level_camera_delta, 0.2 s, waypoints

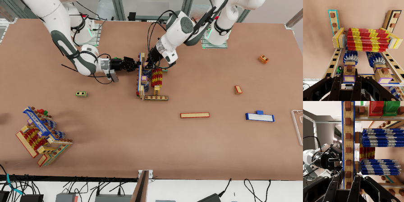R -72 760 493, 100 0 0, 0 100 0, 32. L -27 757 490, -49 87 1, -3 0 -100, 32. Camera 935, 0 95 32, 100 0 0

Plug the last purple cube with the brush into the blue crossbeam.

R500500500500500500469 L495499500500500501468
